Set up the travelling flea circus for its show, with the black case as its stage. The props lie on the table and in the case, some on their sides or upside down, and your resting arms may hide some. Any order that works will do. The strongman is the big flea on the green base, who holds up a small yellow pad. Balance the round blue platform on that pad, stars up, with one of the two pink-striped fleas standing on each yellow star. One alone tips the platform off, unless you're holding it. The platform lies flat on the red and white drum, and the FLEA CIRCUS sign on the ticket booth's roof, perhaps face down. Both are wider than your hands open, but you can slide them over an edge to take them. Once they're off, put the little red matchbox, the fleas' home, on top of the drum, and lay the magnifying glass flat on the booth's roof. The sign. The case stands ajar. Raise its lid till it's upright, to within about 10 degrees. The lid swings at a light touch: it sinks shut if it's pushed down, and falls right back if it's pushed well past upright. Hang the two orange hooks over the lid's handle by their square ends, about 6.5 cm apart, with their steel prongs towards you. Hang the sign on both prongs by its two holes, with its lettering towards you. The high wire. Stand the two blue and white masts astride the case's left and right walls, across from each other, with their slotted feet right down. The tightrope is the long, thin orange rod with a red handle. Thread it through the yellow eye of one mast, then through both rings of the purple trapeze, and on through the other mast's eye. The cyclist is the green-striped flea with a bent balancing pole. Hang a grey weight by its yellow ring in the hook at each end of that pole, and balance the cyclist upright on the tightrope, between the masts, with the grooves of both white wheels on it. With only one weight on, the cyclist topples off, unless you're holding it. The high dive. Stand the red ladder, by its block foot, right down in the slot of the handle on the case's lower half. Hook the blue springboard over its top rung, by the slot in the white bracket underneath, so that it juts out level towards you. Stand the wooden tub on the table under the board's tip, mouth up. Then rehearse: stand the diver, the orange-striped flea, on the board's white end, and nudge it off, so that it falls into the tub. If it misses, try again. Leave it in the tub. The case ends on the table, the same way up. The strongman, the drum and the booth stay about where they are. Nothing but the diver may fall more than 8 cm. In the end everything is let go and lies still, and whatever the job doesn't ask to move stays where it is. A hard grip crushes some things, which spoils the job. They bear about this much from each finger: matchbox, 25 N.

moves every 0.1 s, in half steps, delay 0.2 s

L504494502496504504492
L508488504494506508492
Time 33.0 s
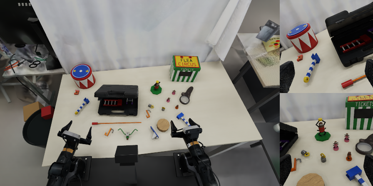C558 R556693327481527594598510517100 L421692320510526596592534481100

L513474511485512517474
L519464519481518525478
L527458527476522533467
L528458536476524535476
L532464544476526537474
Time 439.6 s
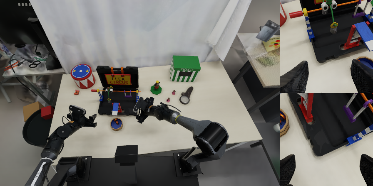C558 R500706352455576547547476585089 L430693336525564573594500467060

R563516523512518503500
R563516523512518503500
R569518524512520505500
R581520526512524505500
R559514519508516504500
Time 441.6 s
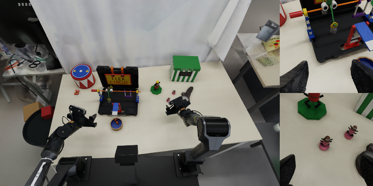C558 R557720369484561577590477537089 L430693336525564573594500467060

R549518513505516514500
R547514517507514516500
R549512519509514517500
R553512521509514519500
R545510518509512517500
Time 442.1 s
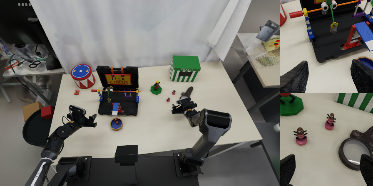C558 R570725372489559580596486523089 L430693336525564573594500467060

R529506514507508512500
R522504509507506510500
R520504509508506508500
R518504509508504508500
R516504509506504506500
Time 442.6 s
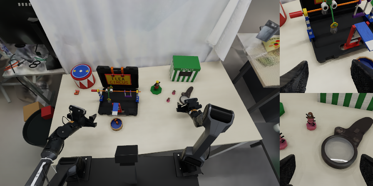C558 R578727374491555583599494515089 L430693336525564573594500467060

R514502509506504506500
R514502507506504506500
R514502507506504508500
R510502505506502506500
R504502504506500504500
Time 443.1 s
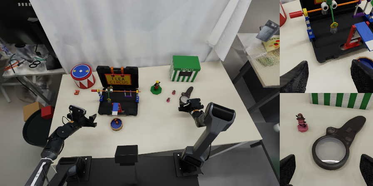C558 R583728376492553584599497511089 L430693336525564573594500467060

hold
hold
hold
hold
hold
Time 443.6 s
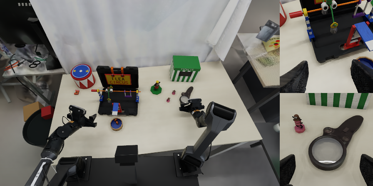C558 R584728376492552585600499510089 L430693336525564573594500467060

hold
hold
hold
hold
R498506506
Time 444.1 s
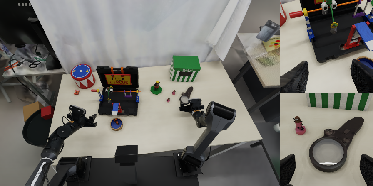C558 R583728377492550586600500510089 L430693336525564573594500467060

R495510512
R495518528
R494522538502498498500
R496518532
R497514528
R497510526
